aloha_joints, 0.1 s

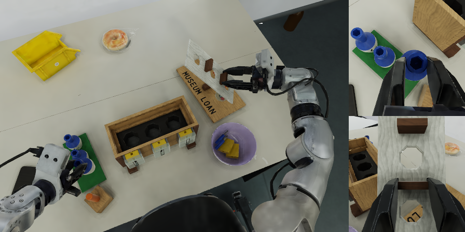R joints -55 -65 40 57 69 -11 85, 360 -239 185, 49 85 -18, 87 -49 1, 32. L joints -37 106 -35 -26 -90 33 -15, 279 186 132, 52 -45 -72, -64 -77 2, 21. Camera 82 8 688, 40 -14 -91, -34 -94 0
[-0.647, 1.859, -0.605, -0.457, -1.579, 0.581, -0.265, 0.25, -0.965, -1.132, 0.705, 1.003, 1.206, -0.193, 1.482, 0.38]

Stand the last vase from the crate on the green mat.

[-0.568, 1.782, -0.685, -0.421, -1.490, 0.519, -0.198, 0.18, -0.965, -1.132, 0.705, 1.003, 1.206, -0.193, 1.482, 0.00]
